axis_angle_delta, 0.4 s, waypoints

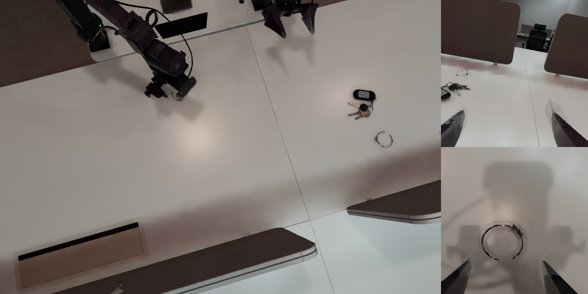R 260 -85 48, 17 11 -98, 58 -82 1, 70. L 248 308 160, 100 2 0, 3 -98 18, 88. Camera 637 -35 829, -18 5 -98, 27 96 0

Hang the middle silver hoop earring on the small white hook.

right position: 0.2 1.0 -2.7; rotation: -0.15 0.85 0.51 1.2; gripper: 7.0
